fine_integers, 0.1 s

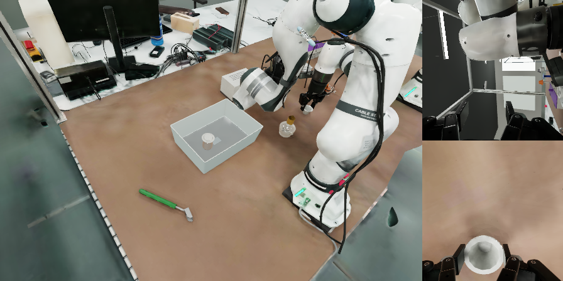R 296 131 36, -3 1 -100, -38 -92 1, 56. L 415 235 298, 2 -96 28, 6 -28 -96, 57. Camera -57 1133 788, 48 -45 -76, -62 -78 7
29560,13140,3585,30800,-6145,-500,5576,41488,23481,29758,282,18523,-24602,5706

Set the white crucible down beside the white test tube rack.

29893,13596,3203,30698,-6272,32,1605,41481,23469,29755,268,18518,-24590,5697
